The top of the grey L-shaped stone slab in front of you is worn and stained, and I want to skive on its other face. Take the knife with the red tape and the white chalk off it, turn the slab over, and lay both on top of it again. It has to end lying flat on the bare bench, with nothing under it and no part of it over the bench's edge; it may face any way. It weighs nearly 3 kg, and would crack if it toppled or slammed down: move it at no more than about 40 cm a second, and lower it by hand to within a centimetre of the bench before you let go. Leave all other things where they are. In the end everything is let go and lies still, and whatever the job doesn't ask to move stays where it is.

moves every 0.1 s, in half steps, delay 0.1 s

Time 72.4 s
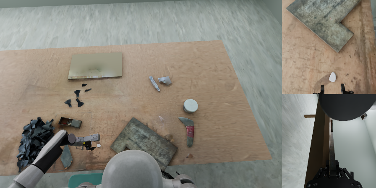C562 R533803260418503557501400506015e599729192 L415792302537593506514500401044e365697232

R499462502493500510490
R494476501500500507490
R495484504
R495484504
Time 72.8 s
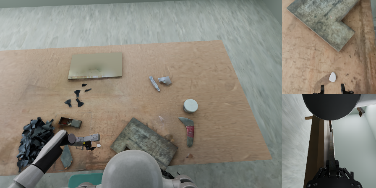C562 R534799260418504557504401512015e601724192 L415792302537593506514500401044e365697232

R495484504
R495484504
R495484504
R496488505
R499492504
R499492504
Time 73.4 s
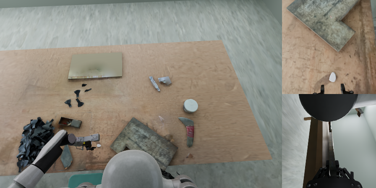C562 R533798259418503557505401512015e601724192 L415792302537593506514500401044e365697232

R499494504
R500496503
hold
hold
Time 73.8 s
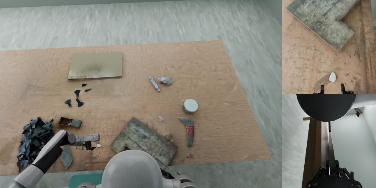C562 R533797260418502557506401511015e601724192 L415792302537593506514500401044e365697232

R502470507487502508490
R506442512474502515490
R509432512470498520490
R510438510470498520490
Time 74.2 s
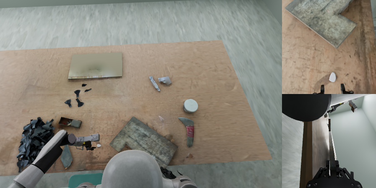C562 R534789263419501559515404523015e604718192 L415792302537593506514500401044e365697232

R513444512469496519490
R517446515467496521490
R520450520469496519490
R521452523469494519490e506458505
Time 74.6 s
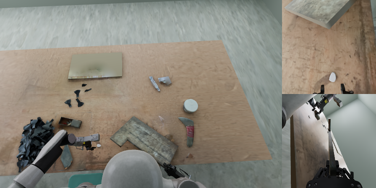C562 R538776268419500559531415543015e609707196 L415792302537593506514500401044e365697232

R524456528469494519490e483478473
R531456532469496519490
R534462538470496518490
R536464539473494517490
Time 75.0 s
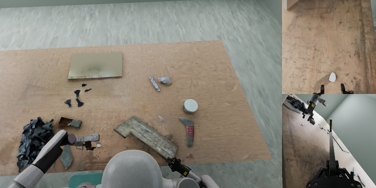C562 R544766276418500558543434562014e608702194 L415792302537593506514500401044e365697232

R535470540473494517490
R538472543471494519490
R524484525482494511490
R526488529480494510490
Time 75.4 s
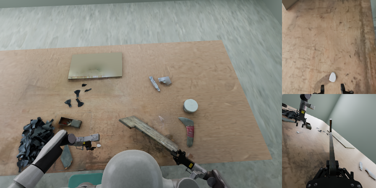C562 R550759285418500557550454573014e609702196 L415792302537593506514500401044e365697232

R533484539474496515490e509506514
R534488542471498516490e511506518
R532492541471498516490
R530498537471500516490
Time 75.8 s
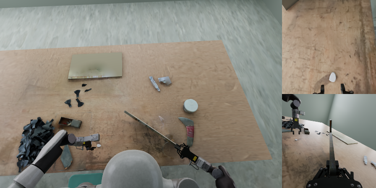C562 R557754295418499557556477580014e612702199 L415792302537593506514500401044e365697232

R526502532470500518490e508508516
R525506523471502519490e502516504
R523508519473502517490
R519510514473504517490
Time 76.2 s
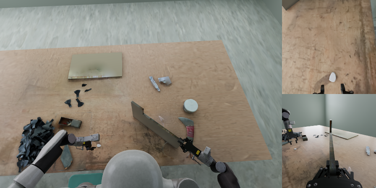C562 R562753303421499561561504579014e613703202 L415792302537593506514500401044e365697232

R518514509473506517490e489522485
R517518500473508520490e480530470
R515520496475510521490
R511524488476510522490
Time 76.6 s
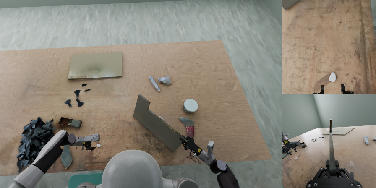C562 R566755307427500568565530570014e612706200 L415792302537593506514500401044e365697232

R509528482477510521490e473524465
R505530474477512521490e461532449
R500530470479514522490
R494530464482516524490
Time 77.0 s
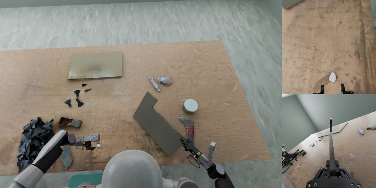C562 R569761305435502576566552555014e606710193 L415792302537593506514500401044e365697232

R491530459484516525490e447522447
R485530452484516525490e433526439
R484526451488520526490
R476524448491520526490
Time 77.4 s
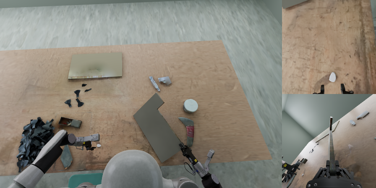C562 R567769298447503585561571535015e597713184 L415792302537593506514500401044e365697232

R473526443491522526490
R482512464497512515490e440512463
R480512463499510514490e433514463
R474516454499516519490
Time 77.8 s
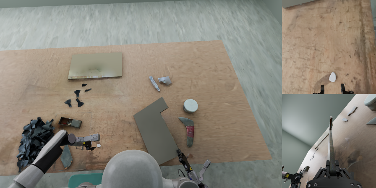C562 R563775289459504591554582521015e586713176 L415792302537593506514500401044e365697232

R476514458498514516490
R474516458501514516490
R468522449500516520490
R470518456500512517490e444504481
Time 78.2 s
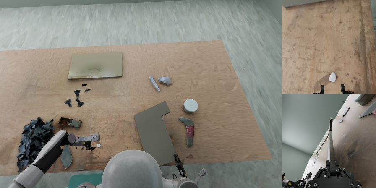C562 R558781281471504595545589510015e575715171 L415792302537593506514500401044e365697232

R469520458500512517490e451506486
R463526453500516520490
R466522458501512518490
R467524461503510520490
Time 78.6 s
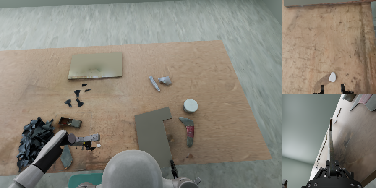C562 R553788273482504598533594502015e566716169 L415792302537593506514500401044e365697232

R462532460502512524490e494524505
R466524468503510520490e510522507
R469522475505504516490
R469528475507504520490
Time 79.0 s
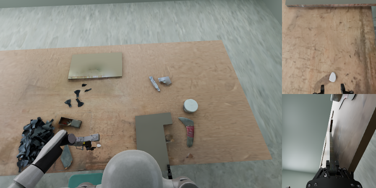C562 R548796267491505600518598497015e563721169 L415792302537593506514500401044e365697232

R474528481506502519490
R479520487507500515490e515534516
R486510492507498510490e525528516
R486508492507496508490
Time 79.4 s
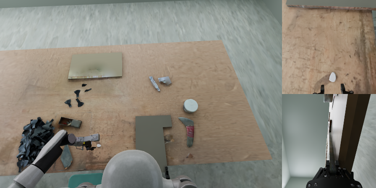C562 R545803264495504600505600496015e563727171 L415792302537593506514500401044e365697232

R488504493507496508490
R488504493507498508490
R490502493505498504490
R490500493e509506504
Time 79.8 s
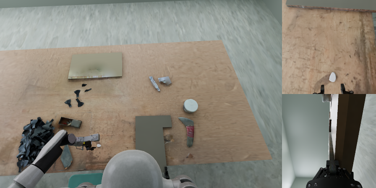C562 R545804264495501600500600499014e564730173 L415792302537593506514500401044e365697232

R493500490501496498540e512502504
R493500490501496498540
R493500490503496500540
R493500490503496500529
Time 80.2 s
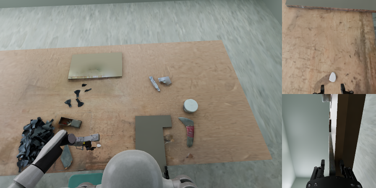C562 R544805264495501600500600499046e565731174 L415792302537593506514500401044e365697232

R496500492500498500516
R496498495500498500507
R498500496
hold
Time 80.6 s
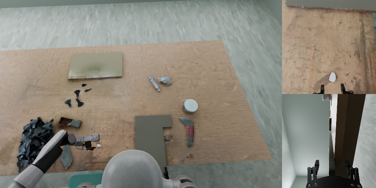C562 R544805263494500600500600500068e565731174 L415792302537593506514500401044e365697232

hold
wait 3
R501500486486494499500
R501500471471490496500
R504496458466488495500
